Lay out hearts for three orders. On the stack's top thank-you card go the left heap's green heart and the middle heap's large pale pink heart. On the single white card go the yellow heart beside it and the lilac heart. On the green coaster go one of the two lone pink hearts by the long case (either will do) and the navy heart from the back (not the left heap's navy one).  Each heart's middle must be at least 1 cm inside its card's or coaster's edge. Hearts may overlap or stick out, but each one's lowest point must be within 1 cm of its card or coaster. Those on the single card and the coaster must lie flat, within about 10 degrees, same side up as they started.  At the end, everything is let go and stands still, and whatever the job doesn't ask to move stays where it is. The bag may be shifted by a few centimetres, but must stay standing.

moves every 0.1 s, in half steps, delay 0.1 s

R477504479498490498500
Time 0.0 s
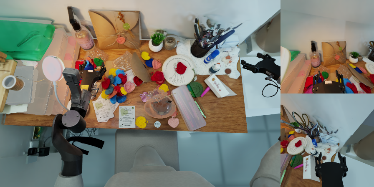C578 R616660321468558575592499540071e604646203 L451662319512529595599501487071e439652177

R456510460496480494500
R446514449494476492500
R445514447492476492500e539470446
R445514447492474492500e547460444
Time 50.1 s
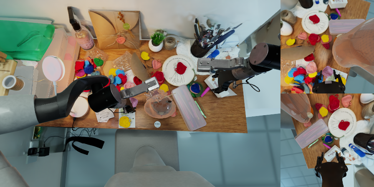C578 R578666295486599502516500599054e633580232 L490682278524596511541500409050e403590251

L489500475498482504500e498496498
L493504482500486504500e502490504
L489510483500482506500
L493510482498486504500
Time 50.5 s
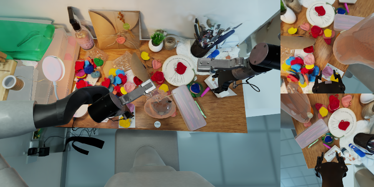C578 R578666295486599502516500599054e633580232 L486684272517598513557501418050e402591250

L496514490498494500500
L500516498
L500518500
L500516502
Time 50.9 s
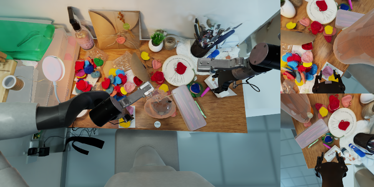C578 R578666295486599502516500599054e633580232 L485687270517598512558500419050e402592250

L500514502
L500514502
L500512502
L502506502
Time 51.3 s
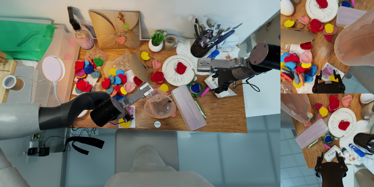C578 R578666295486599502516500599054e633580232 L485689270517598512558500419050e402593250

hold
hold
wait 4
L500500500500500500514
L500500500500500500506
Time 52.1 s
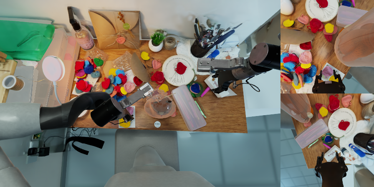C578 R578666295486599502516500599054e633580232 L485690270517598512559500419052e403594250

hold
hold
hold
hold
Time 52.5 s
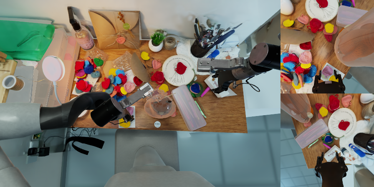C578 R578666295486599502516500599054e633580232 L485690270517598512559500419056e403593250

hold
L500464504
L500428506
L501426530502510504500
L498444544500520508500
L497468558498526510500
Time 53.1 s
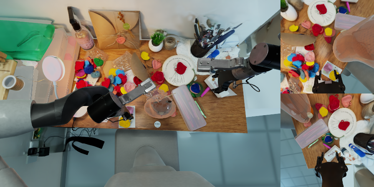C578 R578666295486599502516500599054e633580232 L485679272515598509555500416056e403588251

L497482566495530512500
L497492556499530514500e548456540
L502496548507530514500e550442539
L498500538511532517500
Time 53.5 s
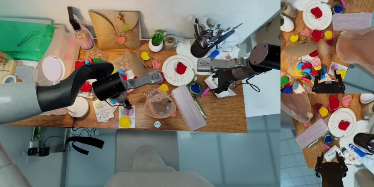C578 R578666295486599502516500599054e633580232 L485676284508599507532504405056e411582258

L500502532511530517500
L503504528511530515500
L503506528513532515500e557440523
L499508524509522510500e553442517
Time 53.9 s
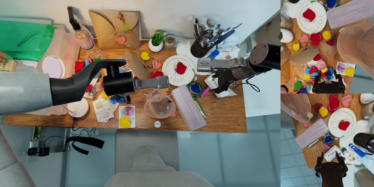C578 R578666295486599502516500599054e633580232 L487677290501599514510514401056e419574263

L493506524506512508500
L493508522504504504500
L497508516502504504500
L497508512e524482505
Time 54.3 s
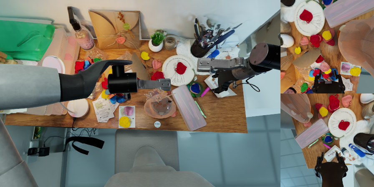C578 R578666295486599502516500599054e633580232 L486678294498599517504517402056e425568265

L497508512502504502500e524482505
L495506518504506504500
L495506512
L496502504
